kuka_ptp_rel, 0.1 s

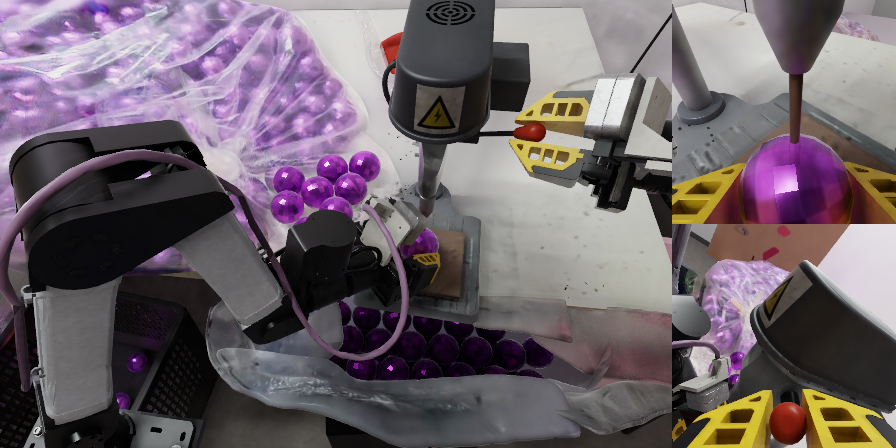R joints 9 58 39 7 -62 -49, 255 -123 299, 32 94 -10, 76 -20 62, 17. L joints -50 118 34 67 0 0, 293 -43 54, 61 -73 -30, -77 -64 0, 50. Camera -68 -23 584, 59 15 -80, 14 -99 -8

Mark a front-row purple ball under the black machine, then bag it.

R: PTP_REL {A1 -0.31, A2 1.17, A3 1.61, A4 -1.25, A5 -0.29, A6 3.31}
R: GRIP(12.4)
L: GRIP(44.0)
